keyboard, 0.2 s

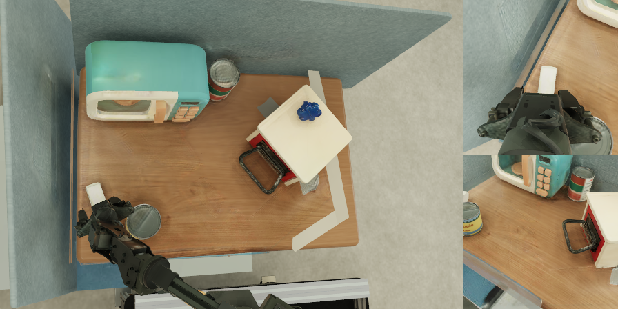R 2 861 89, -26 87 41, 87 3 50, 44. Camera 932, 27 94 22, 96 -27 0

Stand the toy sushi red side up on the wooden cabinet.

> a1 f6 q1 x1
